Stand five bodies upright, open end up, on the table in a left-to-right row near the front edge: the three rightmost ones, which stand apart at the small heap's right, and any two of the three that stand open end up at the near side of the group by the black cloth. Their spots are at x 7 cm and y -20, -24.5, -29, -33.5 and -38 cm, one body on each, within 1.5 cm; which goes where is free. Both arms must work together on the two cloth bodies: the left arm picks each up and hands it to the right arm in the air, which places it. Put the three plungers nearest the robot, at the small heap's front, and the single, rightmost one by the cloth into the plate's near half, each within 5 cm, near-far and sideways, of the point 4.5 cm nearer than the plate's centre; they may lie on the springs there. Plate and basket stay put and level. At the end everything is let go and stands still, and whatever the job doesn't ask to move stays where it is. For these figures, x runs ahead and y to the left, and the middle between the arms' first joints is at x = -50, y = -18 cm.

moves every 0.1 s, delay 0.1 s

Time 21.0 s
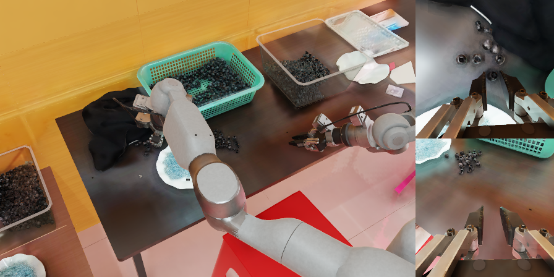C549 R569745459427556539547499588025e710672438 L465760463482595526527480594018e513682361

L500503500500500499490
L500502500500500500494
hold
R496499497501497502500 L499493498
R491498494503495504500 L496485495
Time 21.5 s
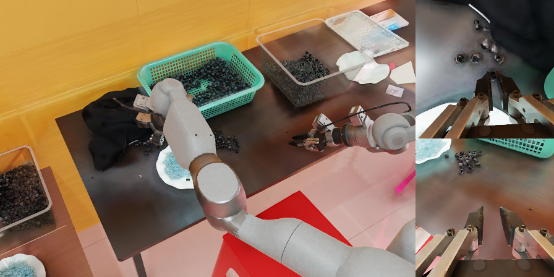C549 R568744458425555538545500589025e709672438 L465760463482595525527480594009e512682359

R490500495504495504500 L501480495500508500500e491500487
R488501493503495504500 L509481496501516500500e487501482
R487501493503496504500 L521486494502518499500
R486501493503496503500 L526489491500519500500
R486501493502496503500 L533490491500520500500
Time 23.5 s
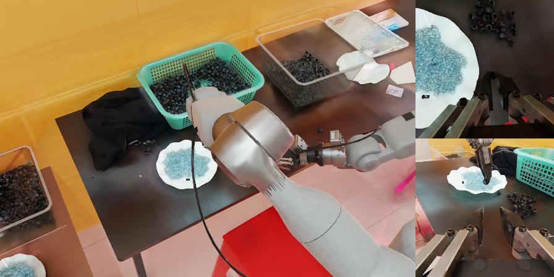C549 R540743441406527519517488598025e692685443 L517746443516595527597479516009e521623349

R492501500502498502500 L513499494500510501500
R493503500501499501500 L512500494500509500500
R494502500501499501500 L512500496500507500500e511493506
R496502502 L508499499500504500500e514491508
R496502502501499501500 L505500497500505501500
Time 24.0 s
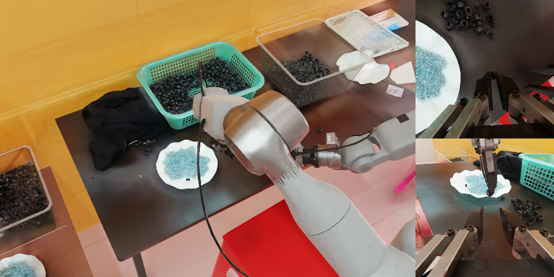C549 R536743440404524517514486598025e689687443 L525746441520595525598479501009e526620352

R495502502501498502500 L504501497500507500500
R495503502501498501500 L507501497500508500500
R495503503502499501500 L506501499500507500500e508498507
R495502502e497508499 L507501499500507500500e509497508
R497503502e500507499 L501501499500504501500
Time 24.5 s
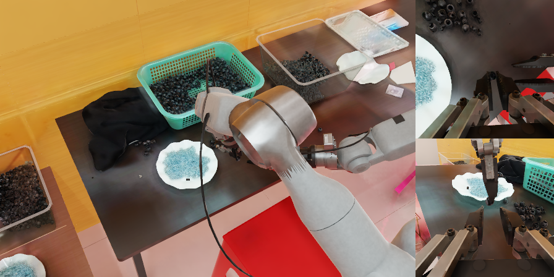C549 R534744440403521514511485598025e688688443 L528747440523595522597479489009e528619354

R499501503 L498499501
R499499503 L498499501
R499499503 L498499501
R499499503
R500499502
R500500501
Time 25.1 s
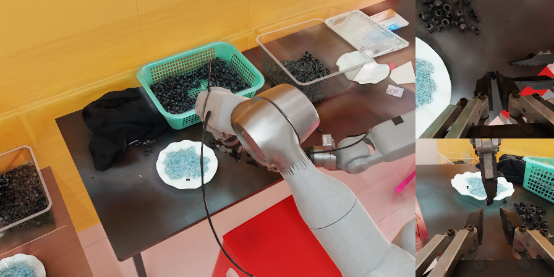C549 R533744440403521514511485598025e687690443 L528747439523595521597479487008e529619355

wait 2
R494500501
R489500501
R490499501
R493501502
R493502503
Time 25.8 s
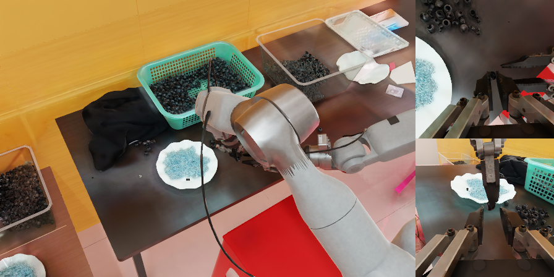C549 R530744441403521514511484598025e684690443 L527747440523595522597479487008e529619355

R493502502
R495502502
R496502501
R495503501
R496502500500499500482
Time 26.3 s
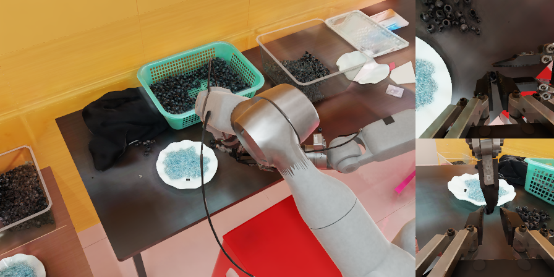C549 R527744441403521514511484598025e682691444 L527747440523595522597479487008e529619355

R498501500500499500482
R500500501500500500488
hold
hold
hold
L500500500500500500508
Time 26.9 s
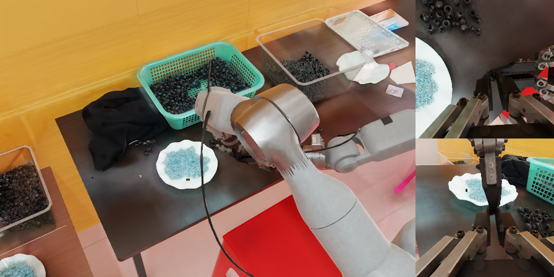C549 R526745441403521513510484598011e681691444 L527747440523595522597479487009e529619355

L500500500500500500508
L501500500500500500506
hold
hold
hold
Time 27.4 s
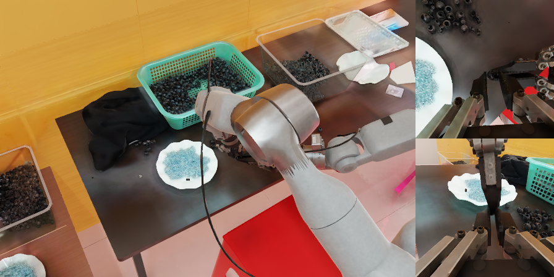C549 R526745441403521514511484598010e681691444 L527747440523595522597480487016e530618354

hold
L499493499
L497486498
R507500502499505501500 L494487499500492500500
R515500504498509501500 L492492500500484500500
R519502501497509500500 L488497499500481500512
R519502503497508500500 L482498500500481500512
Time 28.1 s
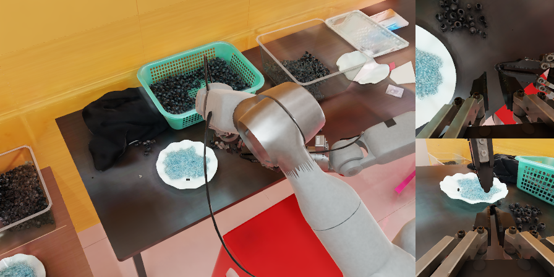C549 R530745444405520522520486597010e684692443 L525742440520595525598479502018e530615352

R518502505497508500500 L474500501499481500508
R519502506497508500500 L470500503499481500500
R518502506498508501500e515511494 L465501505500482501500
R518503507498508501500e515512493 L463503505500483501500e482512493
R518505506497507500500 L462505506500483501500e472519489
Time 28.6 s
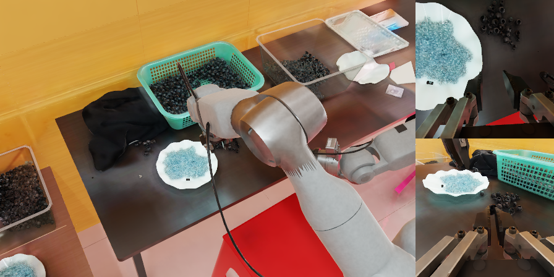C549 R540745449409521536535489593010e690694441 L512742442510595530591480535027e529616350

R518503507498507500500 L466504509501484499500
R519503508498507500500 L468504509501485499500
R518503507498507500500 L468503511502485498500e447561470
R518503509498508501500 L471503513502486498500
R517504508498507501500e511510493 L470504513502486498500
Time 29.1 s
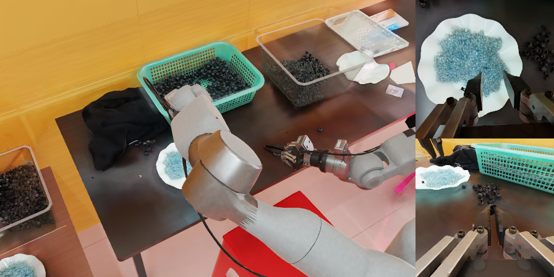C549 R551747455416522549549493587010e696697439 L491744444498595530577482561027e508637339

R518505508498507500500e512511492 L469505511502486498500e482548496
R518504509498508500500 L467506510501485498500
R517504508498508501500 L465507510501485499500
R517506508498507501500 L465507510501486499500
R518507508497508500500 L464509508501486499500
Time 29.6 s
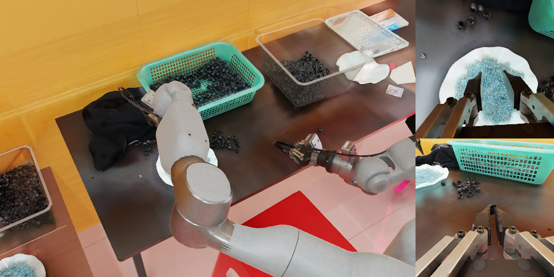C549 R559749460422523559559495580010e700700437 L476747449493595530561481577027e501655339

R517506509497508500500 L465509508501486499500
R509503503499504500500 L478506504500491500500
R508504503499504500500 L482506504500492500500
R509505504499505501500e502509495 L480506505500491500500e504523510
R509505503498505501500e502510495 L479508503500491500500e504525510
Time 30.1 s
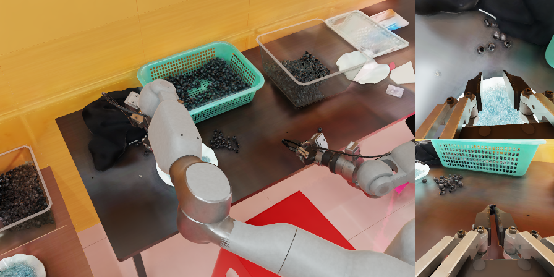C549 R566751464429524567568497573010e702701435 L464749452487595528547481586027e503664346

R507505502499504500500 L487507503501493498500
R504504502499504500500 L489506502501493499500
R502505500499503500500 L490506502500493500500
R502504500499503500500 L492507501500494500500e504517507
R503505502499503500500 L493506501500495500500e504520506
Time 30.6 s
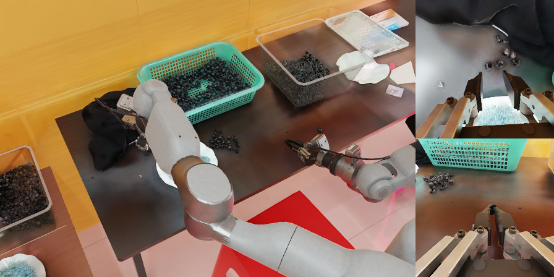C549 R569753466435526571574498568010e701705434 L457752453483595526536481592027e505671351

R502504501499503501500 L495507502501494498500
R503505501499503500500 L494506502501494499500
R502505500499502500500 L493506501500495500500
R501503500 L495505499499497500500e504510505
L498503499e502509503
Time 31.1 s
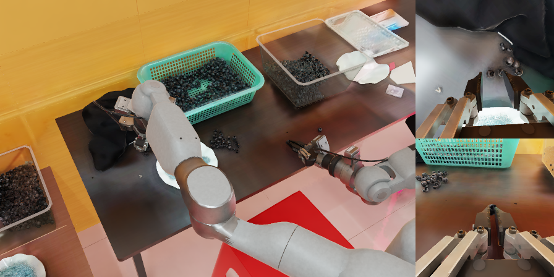C549 R570755466437526573576500565010e700706434 L454754454482595526529480594027e507675353

L501502500
L499502499
L499502499
L499502499
L499502499
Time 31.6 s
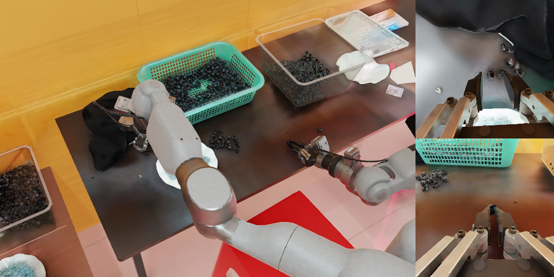C549 R570755466438526574576500565010e700706434 L455754454482595526528480594027e508677354

hold
hold
hold
hold
R500503500 L501506501500500500490
R499506500 L502512502500500500490
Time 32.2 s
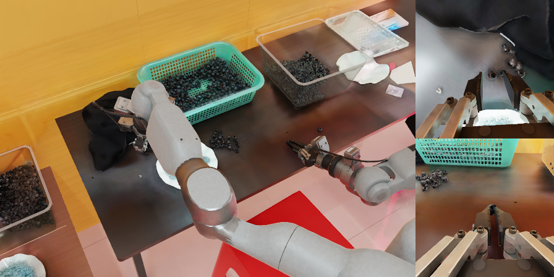C549 R570755466438526574576500565010e700706434 L454755454482595525527480594026e508678354

R499507500 L503514502500500500493
R500507499 L502513501
R500506499 L501509500e502511501
R500505499 L501507500e502511501
R500502499 L504504502
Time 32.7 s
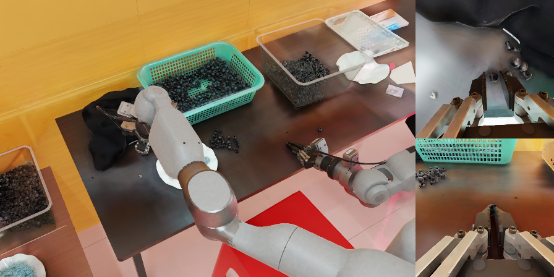C549 R570758467438526574577500564010e699707434 L455760455481595525528480594018e509681355

R500501499 L502502501
R499501499500500500514 L500500500500500500490
R499501499500500500514 L500500500500500500490
R500501499500500500511 L500500500500500500494
hold
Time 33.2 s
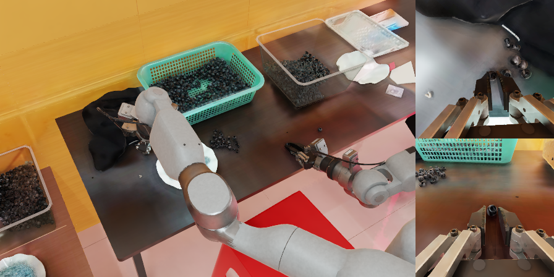C549 R570758466438526574576500564023e699707434 L456761455482595526528480594009e509682355

R500492499 L498492498
R500483500 L496484497
R497480498501495500500 L503479497501507500500
R494482497502491500500 L512479496501515500500
R493486495503490500500e515491498 L523484495501517500500
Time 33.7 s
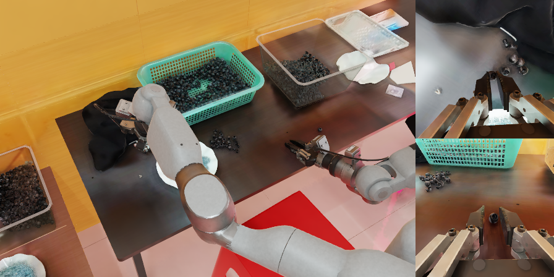C549 R569753466433526570572499569023e702705434 L457755453485595528537479591009e506677351

R489487492502489500500e512494498 L528487494500517501500
R488490490502490500500 L532491492499517501500
R487490490502490501500 L527492487497516503500
R484490489502489501500 L527494486498514503500
R486491491503490500500 L528495488498514502500e503462492
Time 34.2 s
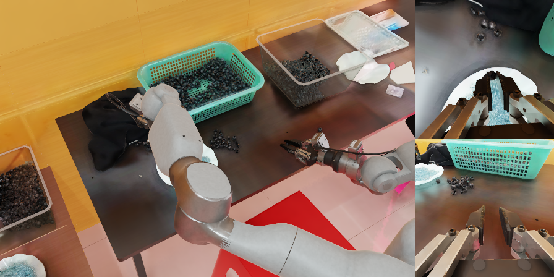C549 R562748460420523556557497582023e706701434 L472750451492595531560479577010e503657343

R485492491503491500500 L533496491499514500500e507461496
R485493490502491500500 L531495489498514501500
R484494490502490500500 L531496490498513501500
R484493490503490500500 L531497490498513501500
R484494491503491499500e497502501 L531497490499513500500
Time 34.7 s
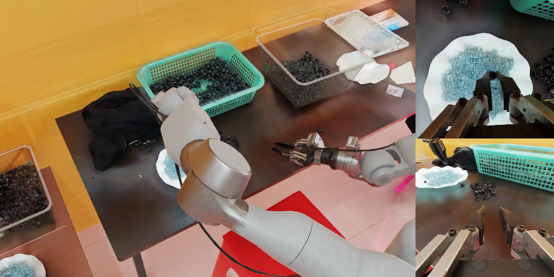C549 R555746454412522543543494590023e706699435 L488748448500595533575479562010e507640342

R483495490502491500500e496503501 L530497489499513501500
R483495491502491501500 L531498489499513501500
R484496491502491500500 L535498492499513500500e509484500
R483495492502490500500 L534498492499513500500
R482496491502490500500 L534498492500514500500
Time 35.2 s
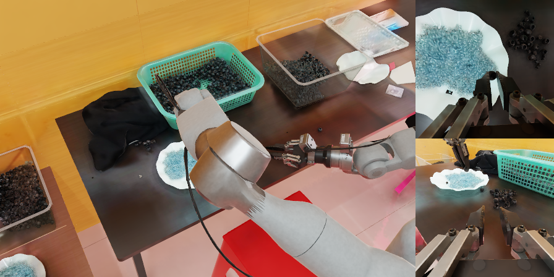C549 R546744447406521526524491597023e703698436 L505746444507595531589480541010e513630343

R483497493503491500500 L533499492500514500500
R483497492503491500500 L533499493500513499500e509488502
R489498497502494500500e494504501 L522498496500508500500e511488505
R491498499501495500500e495504500 L515500495499507501500
R491500498501495500500 L516500495500508500500
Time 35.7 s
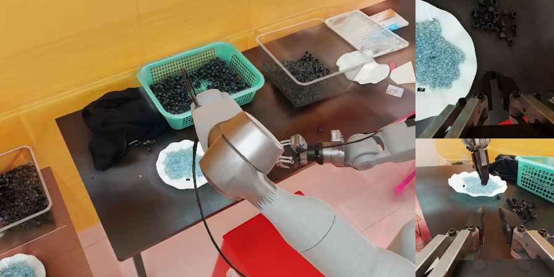C549 R540743443403520514511487599023e698698438 L517746442513595529595480523010e517625344

R491500498501495500500 L518500496500508499500
R492498499501496500500 L515499497500507500500e517486510
R495497501 L508499498500504500500e521483513
R495498500501498501500 L503501497499504501500
R495500499501496500500 L503502497500505501500
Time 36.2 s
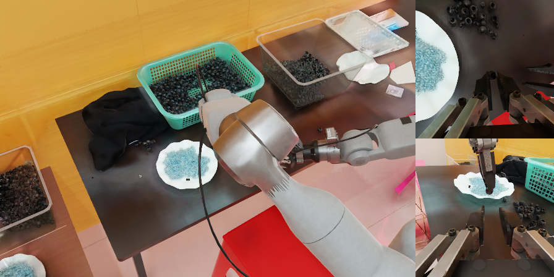C549 R536743442402520507504486599023e696699439 L524746440517595527597480511010e522621347

R494501500501496500500 L507502499500506500500e512493509
R494499502501497500500 L509502498500506499500e515492511
R494500500501497500500 L504501497500505501500
R495499500501497500500 L502500498500504501500
R497499500 L503500499500503500500
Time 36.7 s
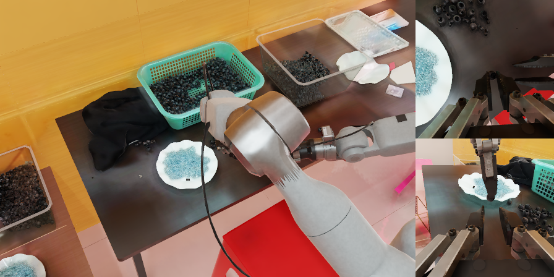C549 R534744441402521500497485599023e693699439 L527747440519595525598480501010e526619350

R498498502 Le506497504
R499498500 Le506497504
R499498500
hold
hold
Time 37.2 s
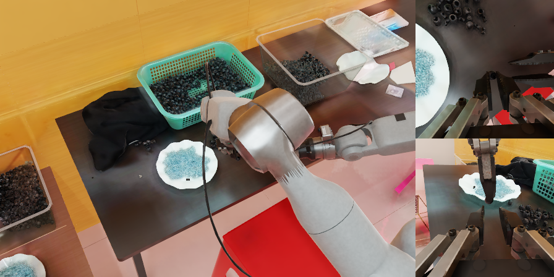C549 R533744442402520500497485599023e692698439 L528747439520595525598480500010e527618351

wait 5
R494500499
R490500498
R490500499
R492501502
R493501503
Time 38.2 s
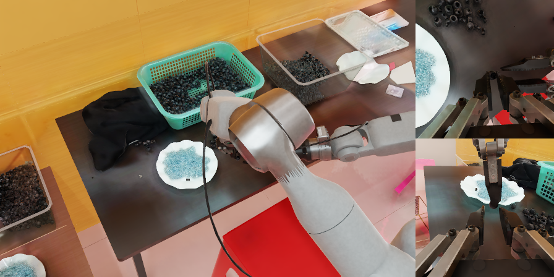C549 R530744440402520499496485599023e689699440 L528747440520595525598480500010e527618351

R493501503
R495501503
R495501503
R494502503
R496501503500501500484
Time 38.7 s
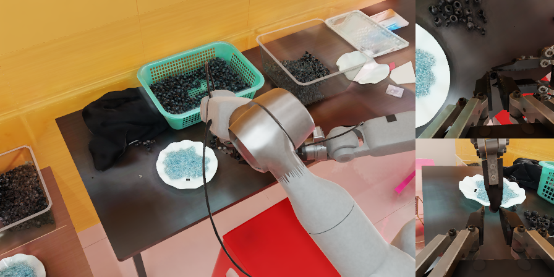C549 R526745440402520499496484599023e687700440 L528747440520595525598480500010e527618351

R499501503500501500484
R500501502500500500489
hold
hold
hold
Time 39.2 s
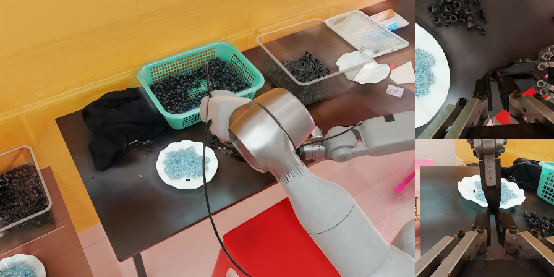C549 R526745441402520500497484599011e686700440 L528747440520595525598480500010e527618351

R500500501500500500504
L500500500500500500507
R500501500500500500490 L500500500500500500507
R500500500500501500504 L500500500500500500506
hold
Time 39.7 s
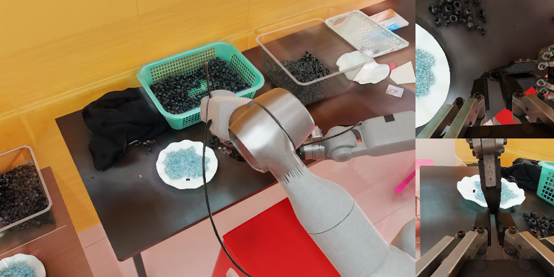C549 R526745441402520500497484599010e686700440 L528747440520595525598480500015e527618351

hold
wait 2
L499493499
L498486498
R509500503498507500500 L497486504501496503500
R518500507497514500500 L498491509502491505500e515487502
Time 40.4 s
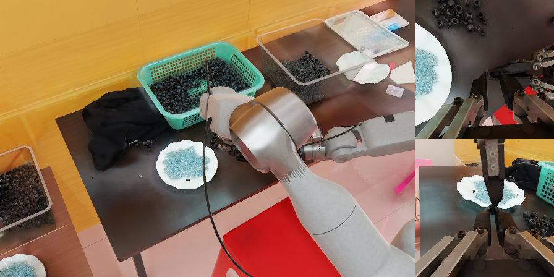C549 R527744442402520503500484599010e687701440 L527744440518595526598480502016e528616350

R524502505496516500500 L503500513502491505511e514493507
R524502506496516501500 L502505516502492505511
R526503509496517501500 L504509518502492504508
R527505510496517500500e517516488 L505511518502493504500e495512508
R527506510496516500500e515517487 L505511518502493504500e488517506
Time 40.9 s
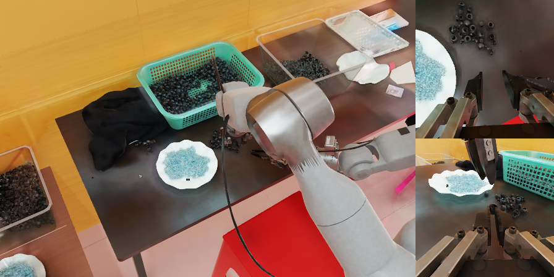C549 R539746449407520532530489595010e695704436 L526744448505595532598489518027e533615354

R527506512495516501500 L507511520503492502500
R526507514496517501500 L507512520502493503500
R524507512496516500500 L504513517502493504500e492519510
R513505505497509500500 L503508511501496503500e482520501
R510505504498508501500 L506508509501496500500
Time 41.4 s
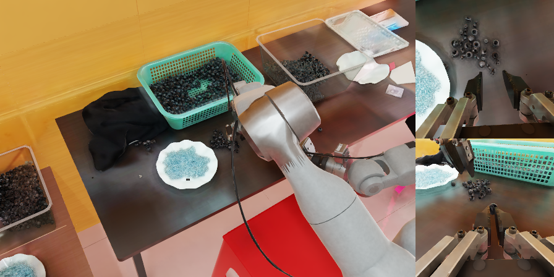C549 R553749456421523556557496582010e699712431 L528749458493593535595496531027e530623359

R512506508498510501500e498514492 L505508510502495501500
R511507504498508500500 L504510508501496502500e489518504
R508504504498507500500 L503508506500497502500e483522500
R505505503498506500500 L504507506501497500500
R503506502498506500500 L504507505502497500500
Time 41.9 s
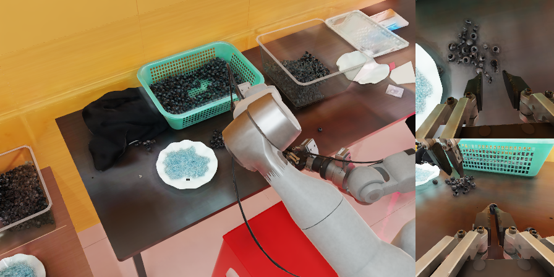C549 R558752459430524567569498573010e698716429 L529752462487592537593498538027e524631360

R504507503499506500500 L501507503501497501500e489517500
R504507503499506500500 L502508501500498502500e485521499
R505507504499507500500 L505508502501497500500
R503505503499505500500 L504506503
R501503501 L502504500e493512499
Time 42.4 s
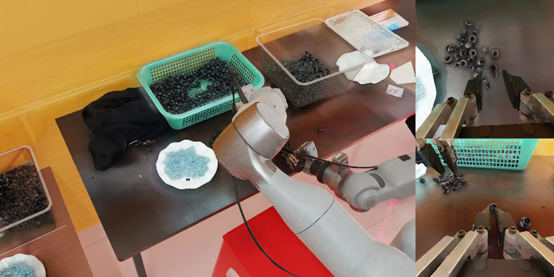C549 R560754460437526573575499566010e695720428 L529755463483591538591499542027e521636361

R501502502 L501503500e492511498
L502503499
L502502499
L500501499
hold
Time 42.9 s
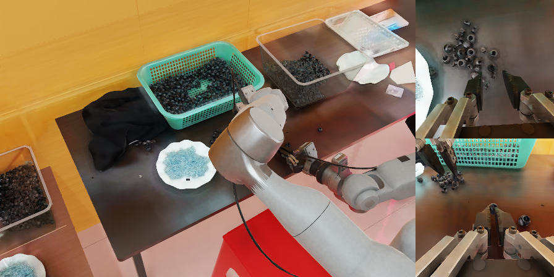C549 R560755461438526574576499565010e694720428 L529755463483591538591499542027e519640361

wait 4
R500503500 L501507500500500500483
R500507500 L502513501500500501483
R500508500 L502516501500500500488e489525500
R500508500 L501514501e485530497
R500505500 L502510501
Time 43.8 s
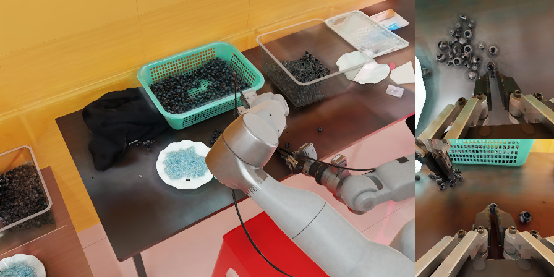C549 R560757461438526574576500565010e694721427 L529761463483591538591500542011e517645361

R500504499 L503506501
R500502499 L500503502e494515498
R500502499 L499501502e492517497
R500501500500500500514 L501501501500499499490
R500501499500500500514 L500501500500499500490
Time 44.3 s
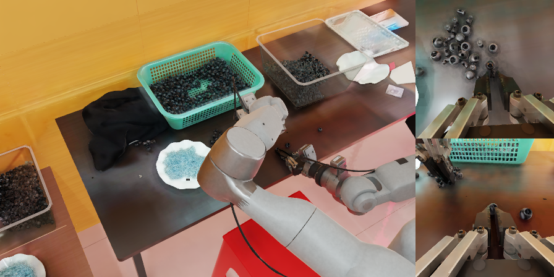C549 R560758461438526574576500564011e694721427 L530762463483591538591499542008e514652359

R500501499500500500511
Le498506499
R500492500 L500492500e496505496
R500483500 L499484499
R494478502495500496500 L491478495
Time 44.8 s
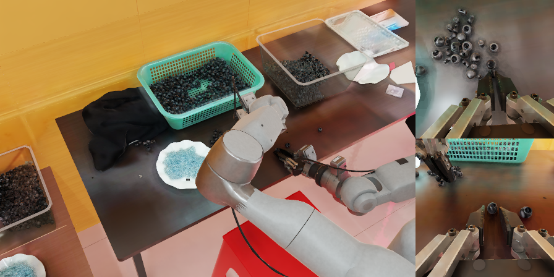C549 R561758461438527574576499564023e693721427 L530761463483591537590500543005e512653358

R488479505490499492500 L483476489502500501496
R478475509489499492500e479492511 L475481484e481500470
R474478512489499492500e470495510 L474487481e480505469
R471483513489500492500 L473492479501500500496
R472486517490500491500 L473494479
